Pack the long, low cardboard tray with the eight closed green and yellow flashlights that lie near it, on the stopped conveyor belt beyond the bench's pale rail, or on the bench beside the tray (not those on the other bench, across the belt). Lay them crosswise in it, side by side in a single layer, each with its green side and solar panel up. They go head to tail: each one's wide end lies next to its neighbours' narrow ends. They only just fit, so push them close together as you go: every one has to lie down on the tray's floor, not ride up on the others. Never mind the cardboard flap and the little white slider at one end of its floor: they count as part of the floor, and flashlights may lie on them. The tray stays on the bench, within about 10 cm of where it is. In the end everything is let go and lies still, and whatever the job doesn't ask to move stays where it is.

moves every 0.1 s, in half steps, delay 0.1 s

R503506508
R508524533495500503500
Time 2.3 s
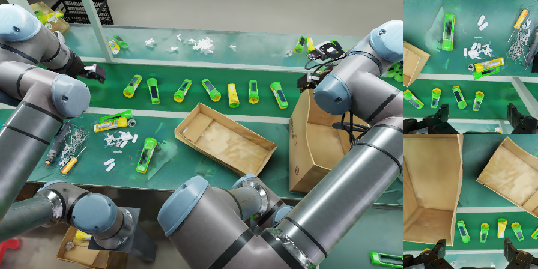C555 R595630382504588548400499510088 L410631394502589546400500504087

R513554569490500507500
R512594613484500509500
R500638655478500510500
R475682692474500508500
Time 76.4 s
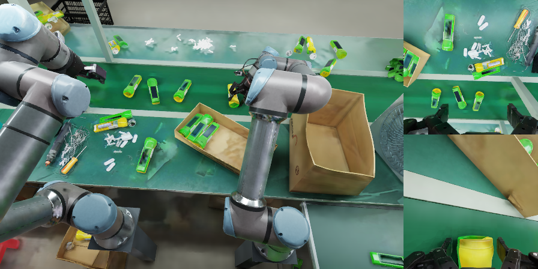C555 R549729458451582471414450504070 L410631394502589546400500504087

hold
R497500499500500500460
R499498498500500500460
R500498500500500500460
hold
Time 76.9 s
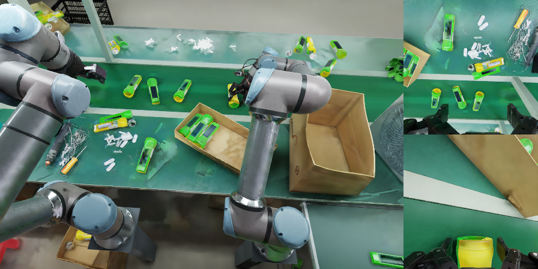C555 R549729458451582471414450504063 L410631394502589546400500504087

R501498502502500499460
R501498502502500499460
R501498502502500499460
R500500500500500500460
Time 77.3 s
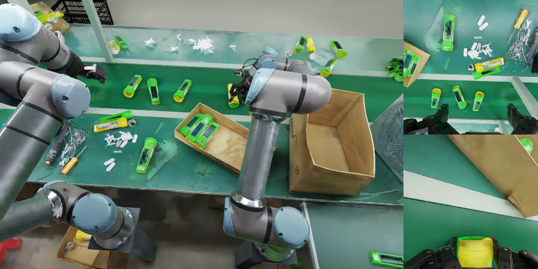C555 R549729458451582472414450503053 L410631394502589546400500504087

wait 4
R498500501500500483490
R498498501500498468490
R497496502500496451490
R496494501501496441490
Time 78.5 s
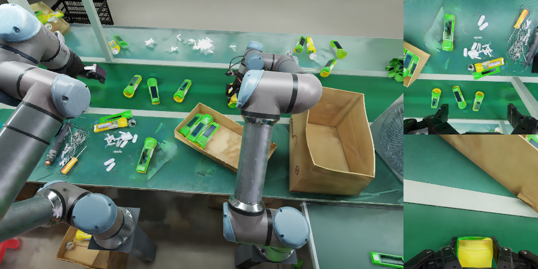C555 R548729458479593470402478502053 L410631394502589546400500504087

R495492503502494433490
R495492503502494433490
R495496503501494434490
R497500502502496436490
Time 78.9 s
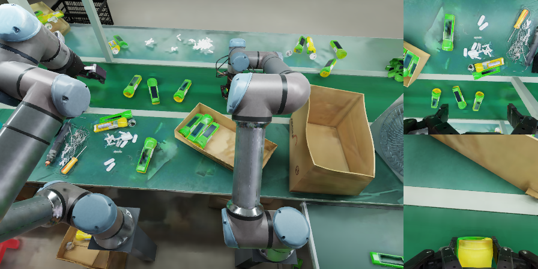C555 R548728458506595470400506499053 L410631394502589546400500504087

R497500502502496450490
R497500502501496453490
R497500502501496456490
R497500502500496458490
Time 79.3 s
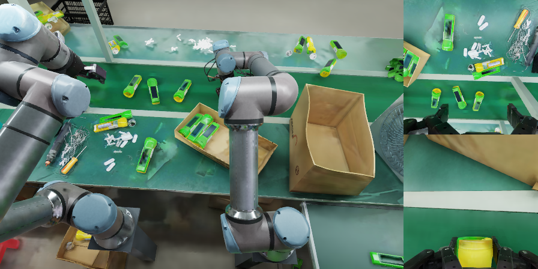C555 R547728458528591471404529497053 L410631394502589546400500504087

R496500501501496456490
R496500501501496453490
R496500501501496456490
R496500501500496454490
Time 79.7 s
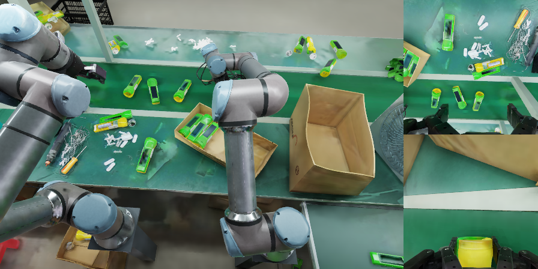C555 R547727458545585472411546496053 L410631394502589546400500504087

R497500502500496454490
R497500502500496458490
R497500502501496456490
R496500501501496453490
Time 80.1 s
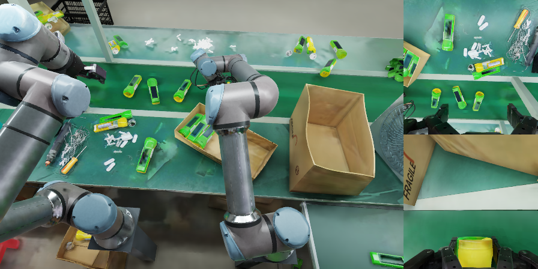C555 R546727458560575472421561495053 L410631394502589546400500504087

R496500501500496458490
R496500501500498468490
R498500501501498480490
R498500501499498488490
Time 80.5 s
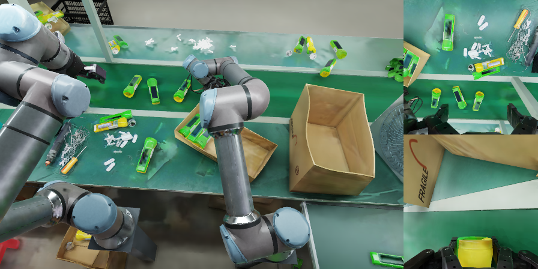C555 R546727458572564473433574494053 L410631394502589546400500504087

R498502501500500493490
hold
hold
hold
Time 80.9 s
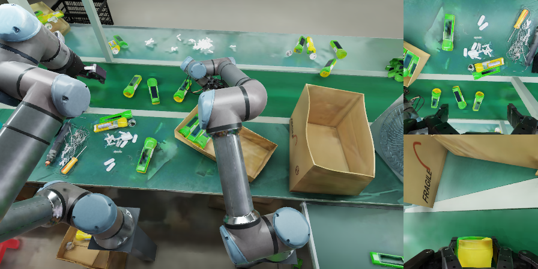C555 R546727458575561474436577493053 L410631394502589546400500504087

R500500500501500502514
R502498499501500502511
R502496499501500502511
R502494499499500503511
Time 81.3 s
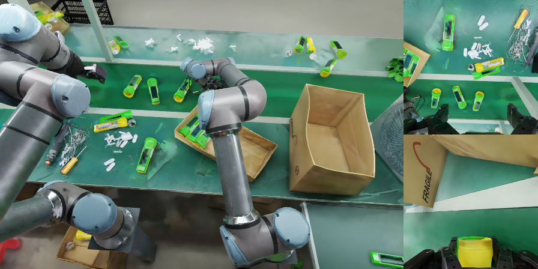C555 R546727458575560474436577494054 L410631394502589546400500504087

R492484503501500502508
R483476507
R478474508
R472470509
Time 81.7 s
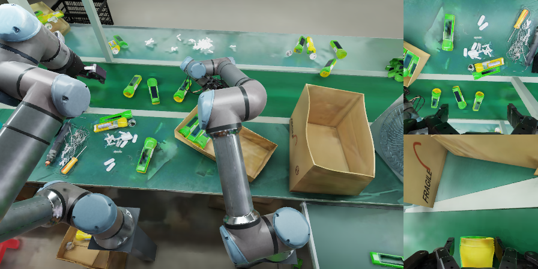C555 R545726458575561474436577494064 L410631394502589546400500504087

R471472510
R474476508499502516500
R477478509499502530500
R481482508499504544500
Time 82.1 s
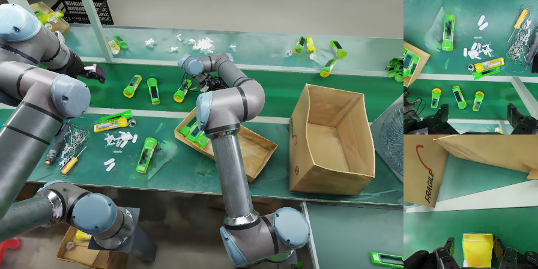C555 R542723459574562474435576494064 L410631394502589546400500504087

R487480509500504556500
R493482507500504563500
R495484506499504566500
R499486506501506568500
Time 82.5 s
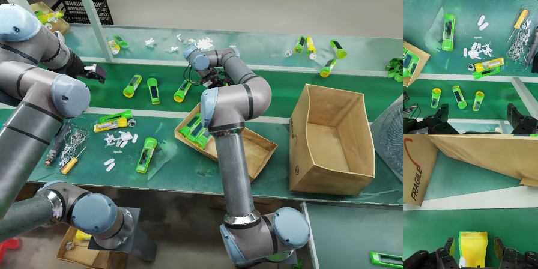C555 R540722460559575472421560495064 L410631394502589546400500504087

R499486506501506568500
R502488503501506568500
R505488504502506567500
R508488504502506567500
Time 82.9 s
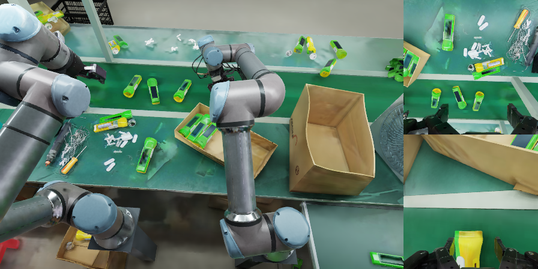C555 R540721461536589470407536497064 L410631394502589546400500504087

R512490504503504568500
R515490504502504567500
R518492502502504562500
R518492502502502552500
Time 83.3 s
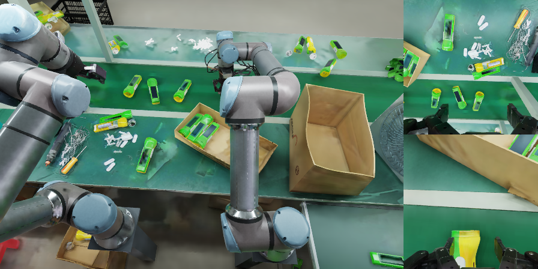C555 R541720461509595470400509499064 L410631394502589546400500504087

R518494502501502548500
R518494502502502542500
R517496500500502539500
R516496501501502533500
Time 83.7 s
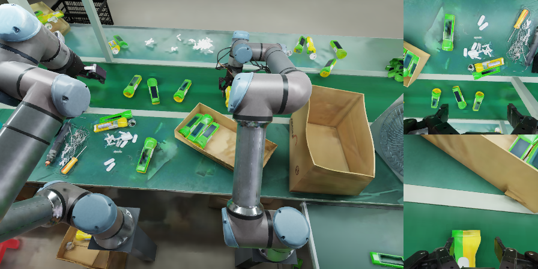C555 R543720461489595470401489500064 L410631394502589546400500504087

R514496500500502532500
R514494500500502529500
R514494500501502526500
R512494499503502525500
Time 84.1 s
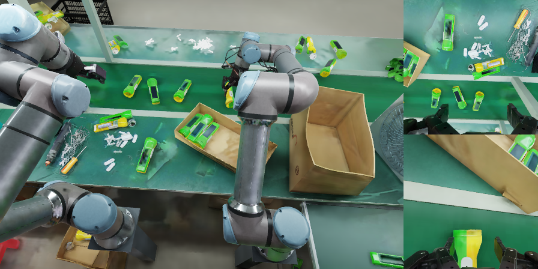C555 R544720461477593470403476501064 L410631394502589546400500504087

R512496499501502523500
R510496500502502520500
R509496499500500517500
R507496500501500516500
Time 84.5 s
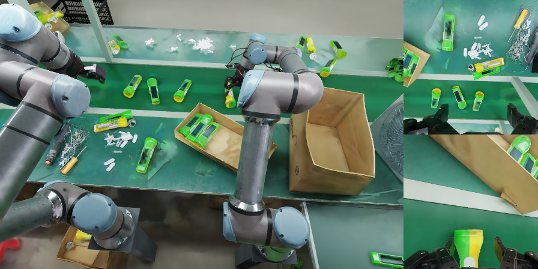C555 R546720461468590471406467502064 L410631394502589546400500504087

R507496500500500514500
R507498500500500514500
R509500499501502516500
R510500500501502516500
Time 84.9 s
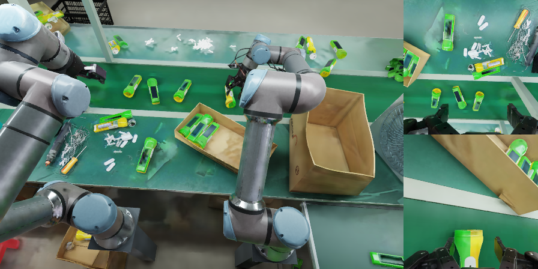C555 R546720461462588471408461502064 L410631394502589546400500504087

R510500500500502517500
R509500499500500517500
R509500499500500517500
R507498500500500514500
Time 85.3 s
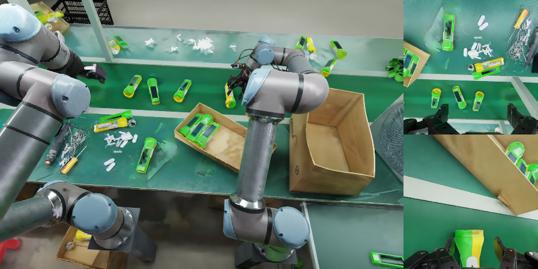C555 R547720461456585471411455502064 L410631394502589546400500504087

R506498501501500512500
R506498501500500507500
hold
hold
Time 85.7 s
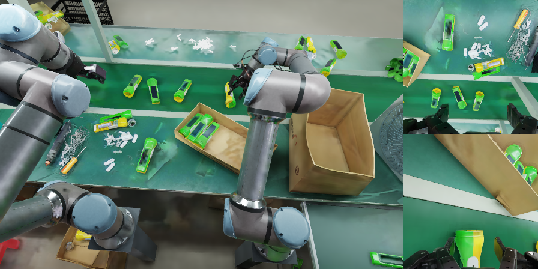C555 R548720461452583471413451502064 L410631394502589546400500504087

hold
hold
hold
hold
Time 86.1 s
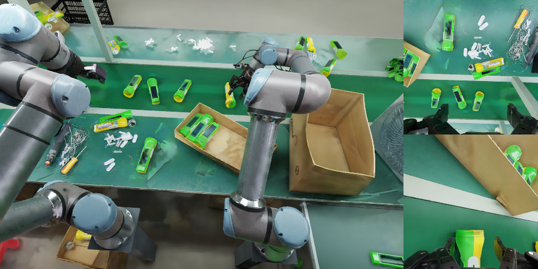C555 R548720461452583471413450502064 L410631394502589546400500504087

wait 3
R498508497500498500506
R498516494500496500506
R498522494500494500506
R497522492500494500506
R494524492
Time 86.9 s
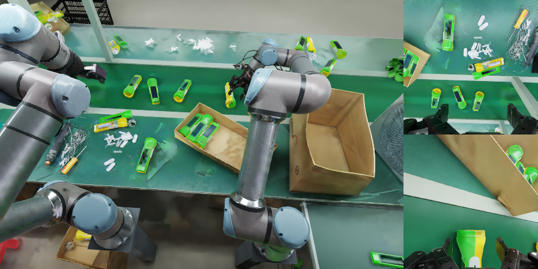C555 R548721461452583471413450501069 L410631394502589546400500504087

R492522491
R492522491
R492522491
R492520491
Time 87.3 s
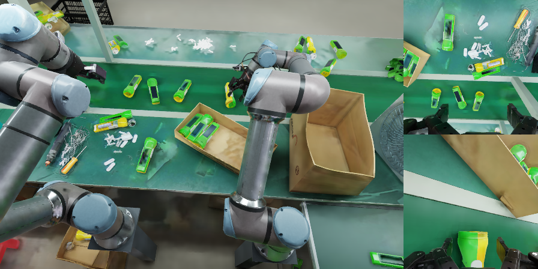C555 R548723460452583470413450500070 L410631394502589546400500504087

R492520491
R493516493
R491514494
R491512494
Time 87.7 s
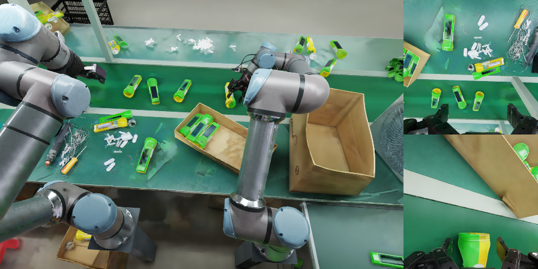C555 R547725460452583470413450500070 L410631394502589546400500504087

R491512494
R491512494
R492512496
R494510495
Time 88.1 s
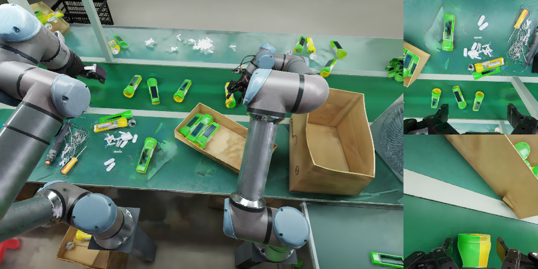C555 R547726459453583470413450499070 L410631394502589546400500504087

R494510495
R494510495
R492510496
R492510496
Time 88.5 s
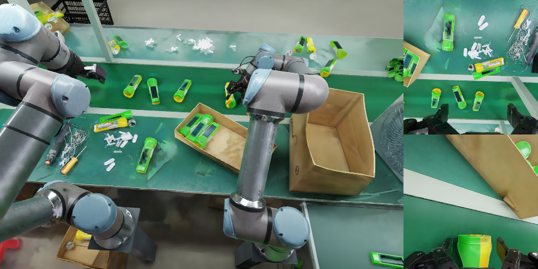C555 R546727459453583470413450500070 L410631394502589546400500504087

R492510496
R492510496
R494510495
R494510495
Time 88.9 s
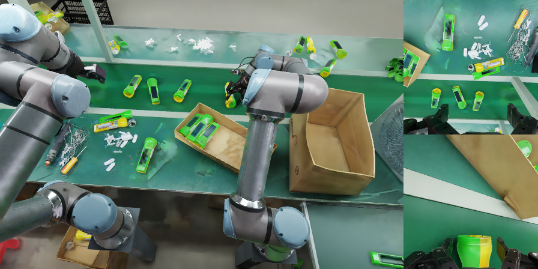C555 R546728459453583470413450499070 L410631394502589546400500504087

R495508496
R495506496
R496504498
R496504498
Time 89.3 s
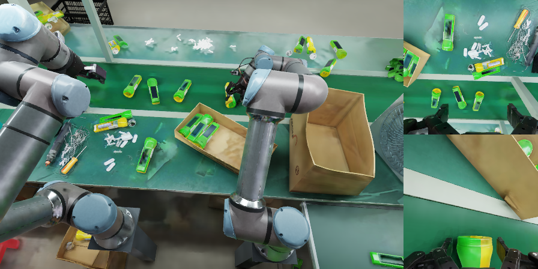C555 R545729458453583470413450499070 L410631394502589546400500504087

R496504498
R496504498
R498502497
hold
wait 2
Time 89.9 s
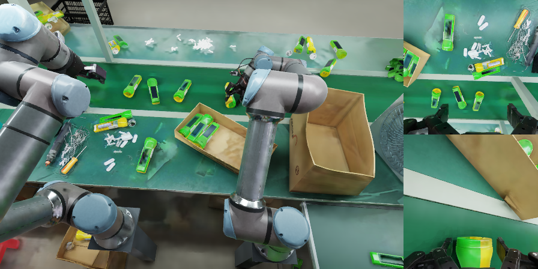C555 R545729458452583470413450500070 L410631394502589546400500504087

hold
R501498502500500500460
R501498502500500500460
R501498502500500500460
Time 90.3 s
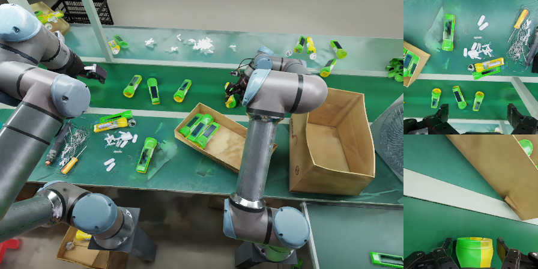C555 R545729458452583470413450500070 L410631394502589546400500504087

hold
R501498502502500499460
R501500502502500499460
R501500502502500499460
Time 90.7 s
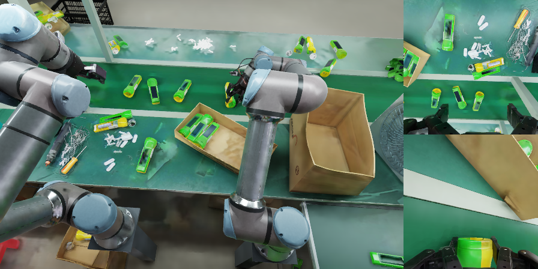C555 R545729458452583470413450500052 L410631394502589546400500504087

R500500500500500500460
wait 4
R498498501501500484490
R497496502502498467490
R496496501503498452490
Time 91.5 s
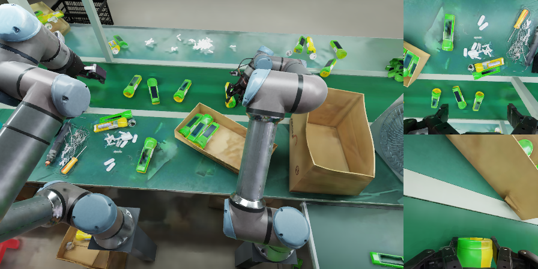C555 R545729458454583470413451500052 L410631394502589546400500504087

R496496501502498440490
R496496501502498436490
R496494501502498433490
R497494502502498433490
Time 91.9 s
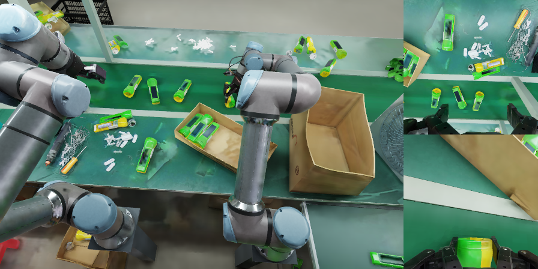C555 R544729458474592469404472498052 L410631394502589546400500504087

R495492503504496432490
R495494503504496432490
R495496503504496432490
R495500503504496432490
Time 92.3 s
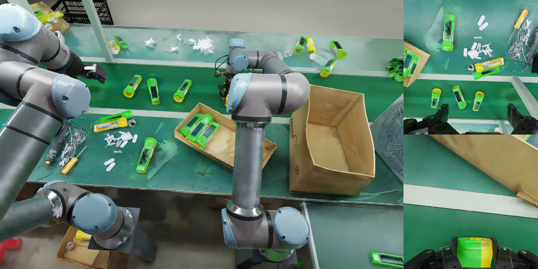C555 R544728458501595470400500497052 L410631394502589546400500504087

R495502503503498434490
R495502503502498447490
R495502503502498450490
R497502502501498453490
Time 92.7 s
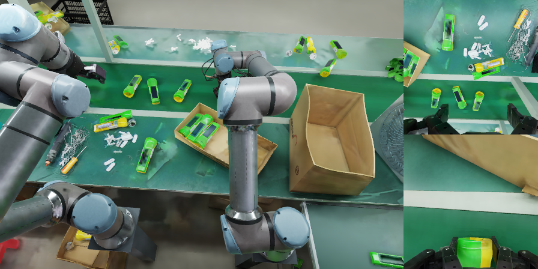C555 R543727458526592471404526496052 L410631394502589546400500504087

R497502502502498457490
R496502501503498454490
R496502501501498453490
R496502501501498456490
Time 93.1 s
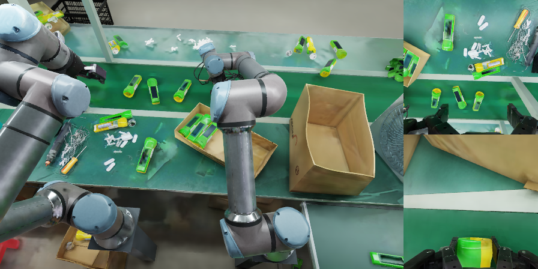C555 R543727458543586472410544496052 L410631394502589546400500504087

R496502501501498453490
R496500501501498453490
R497500502501498456490
R495500503503498454490
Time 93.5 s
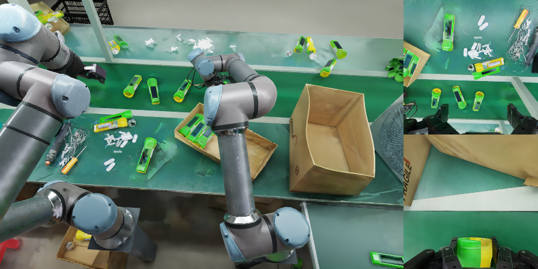C555 R542727458559576473420560495052 L410631394502589546400500504087

R495502503501496453490
R494502502501496456490
R496502501502498467490
R497502502501498477490
